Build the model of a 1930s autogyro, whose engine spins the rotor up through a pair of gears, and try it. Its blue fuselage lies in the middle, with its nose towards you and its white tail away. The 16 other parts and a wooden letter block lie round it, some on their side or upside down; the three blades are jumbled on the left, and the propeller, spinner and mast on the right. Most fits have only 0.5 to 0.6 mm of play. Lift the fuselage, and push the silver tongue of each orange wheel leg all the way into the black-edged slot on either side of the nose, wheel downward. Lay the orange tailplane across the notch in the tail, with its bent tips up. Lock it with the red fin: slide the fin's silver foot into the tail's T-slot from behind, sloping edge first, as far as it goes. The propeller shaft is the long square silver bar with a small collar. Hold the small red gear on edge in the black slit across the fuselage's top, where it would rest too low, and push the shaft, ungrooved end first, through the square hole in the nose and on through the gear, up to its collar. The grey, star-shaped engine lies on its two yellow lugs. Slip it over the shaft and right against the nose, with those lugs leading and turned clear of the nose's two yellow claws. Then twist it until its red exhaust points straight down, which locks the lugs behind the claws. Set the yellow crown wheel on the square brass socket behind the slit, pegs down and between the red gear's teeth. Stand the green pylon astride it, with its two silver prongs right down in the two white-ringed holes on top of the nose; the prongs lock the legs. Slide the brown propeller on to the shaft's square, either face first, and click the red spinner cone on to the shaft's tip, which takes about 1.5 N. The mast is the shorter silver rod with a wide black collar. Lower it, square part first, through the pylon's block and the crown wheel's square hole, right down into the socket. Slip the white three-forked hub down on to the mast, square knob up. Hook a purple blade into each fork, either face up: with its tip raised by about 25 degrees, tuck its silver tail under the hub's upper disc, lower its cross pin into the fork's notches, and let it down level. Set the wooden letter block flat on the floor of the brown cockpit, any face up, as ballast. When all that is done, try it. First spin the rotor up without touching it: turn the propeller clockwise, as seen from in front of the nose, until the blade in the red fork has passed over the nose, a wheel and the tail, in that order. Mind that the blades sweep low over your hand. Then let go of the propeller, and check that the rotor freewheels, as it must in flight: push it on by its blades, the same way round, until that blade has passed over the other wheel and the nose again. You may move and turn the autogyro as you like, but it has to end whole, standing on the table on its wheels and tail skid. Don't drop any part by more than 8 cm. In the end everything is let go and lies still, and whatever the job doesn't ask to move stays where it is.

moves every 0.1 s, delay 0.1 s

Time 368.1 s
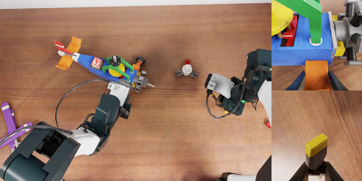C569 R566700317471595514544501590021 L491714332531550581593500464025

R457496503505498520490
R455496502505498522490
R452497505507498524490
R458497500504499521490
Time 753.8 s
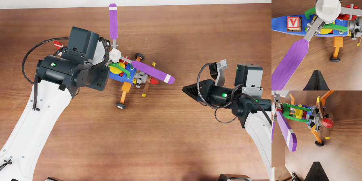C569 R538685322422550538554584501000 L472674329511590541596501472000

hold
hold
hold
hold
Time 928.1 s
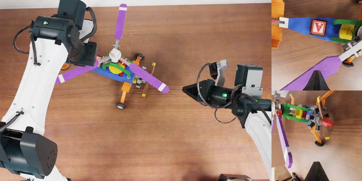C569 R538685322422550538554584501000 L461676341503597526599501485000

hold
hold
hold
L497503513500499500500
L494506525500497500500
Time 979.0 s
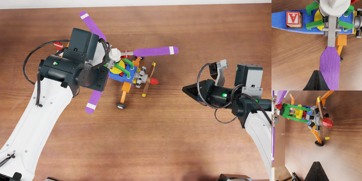C569 R538685322422550538554584501000 L471678329510592538596501473000

L505484500504501499500
L505484500504501499500
L503485500504501499500
L501489500503500499500
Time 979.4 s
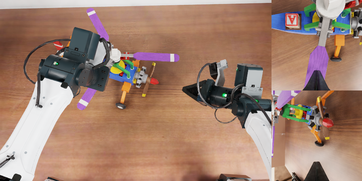C569 R538685322422550538554584501000 L472676329511591540596501472000

L500494500
hold
hold
hold
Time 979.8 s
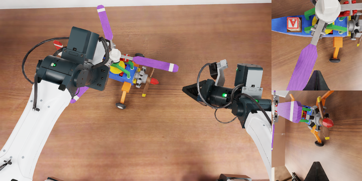C569 R538685322422550538554584501000 L472674329512590542596501471000

hold
hold
hold
hold
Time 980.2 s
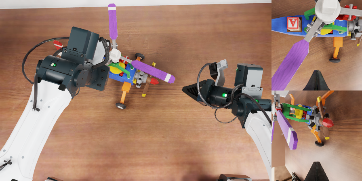C569 R538685322422550538554584501000 L472674329511590541596501472000

hold
hold
hold
hold
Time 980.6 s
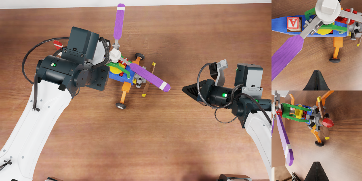C569 R538685322422550538554584501000 L472674329511590542596501472000

hold
hold
hold
hold
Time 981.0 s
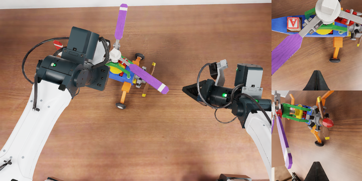C569 R538685322422550538554584501000 L472674329511590542596501472000

L493490508500498500500
L485480517500495500500
L481486525501493500500
L479502525499492500500
L481513519497494500500
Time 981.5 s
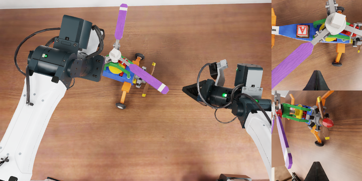C569 R538685322422550538554584501000 L469668334510589544597501477000

L485513516498495500500
L489511514499496500500
L492511512
L493512510
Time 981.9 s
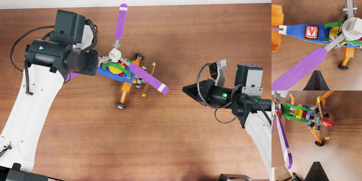C569 R538685322422550538554584501000 L465670337507590543598501482000

L493513509499498500500
L493516507
L493518507497498500500
L492519505497498500500
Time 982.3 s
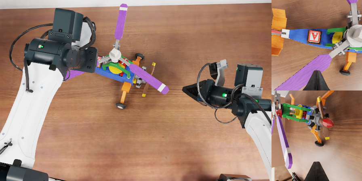C569 R538685322422550538554584501000 L463671340507589545599501483000

L494519503497498500500
L495517501496499500500
L496518498495499501500
L496517499496499500500
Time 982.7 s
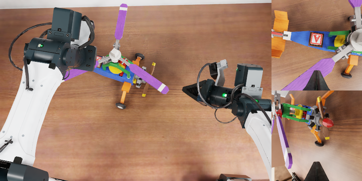C569 R538685322422550538554584501000 L463671342506589546599501484000

L496517498496499500500
L496517498496499500500
L497513499496500500500
L499508500
L500504500
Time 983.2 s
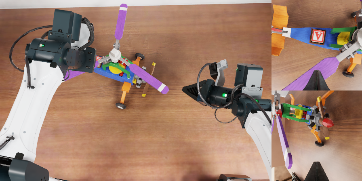C569 R538685322422550538554584501000 L461675341505590543599501486000

hold
hold
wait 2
L498489510500499500500
L496479521
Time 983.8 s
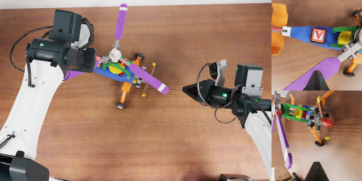C569 R538685322422550538554584501000 L461676341505591541599501486000

L496491526502498500500
L497507524504498500500
L499520513
L498529504
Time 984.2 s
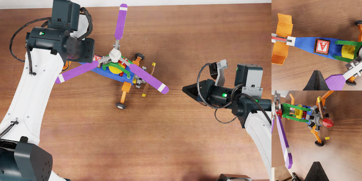C569 R538685322422550538554584501000 L460675349505590544599501488000

L499529496
L500525492
L502515481499502500500
L505502473501503500500
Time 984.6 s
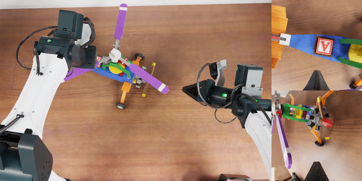C569 R538685322422550538554584501000 L460688347504592540599501488000

L511490468503505500500
L517483470505507499500
L522485474505508499500
L521489477504508500500
